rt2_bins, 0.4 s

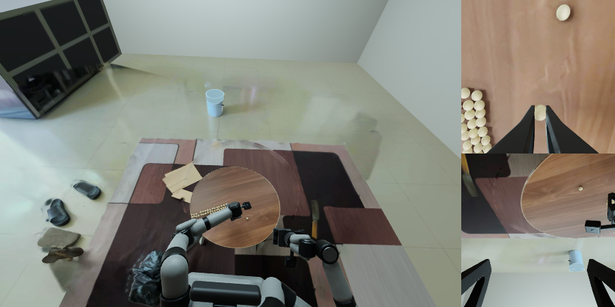R 278 -256 335, 57 -2 -82, 1 100 -2, 89. L 478 -26 61, 12 -10 -99, -92 -39 -8, 10. Camera -82 5 1218, 69 1 -72, 6 -100 4

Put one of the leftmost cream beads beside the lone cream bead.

0 128 128 128 128 128 128 3 126 110 126 127 127 128 247
